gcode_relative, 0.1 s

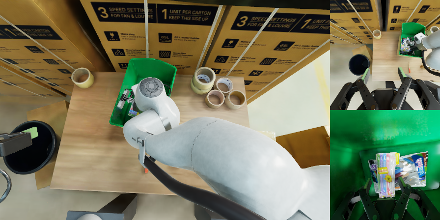R 507 106 38, 3 17 -98, 97 -25 -2, 82. L 350 366 400, 49 2 -87, 3 -100 0, 86. Camera 293 -1 796, 31 1 -95, 5 -100 0

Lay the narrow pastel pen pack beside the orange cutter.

T1 G91 G1 X-0.3 Y0.1 Z-0.3 A0.0 B0.0 C0.0 S82.1
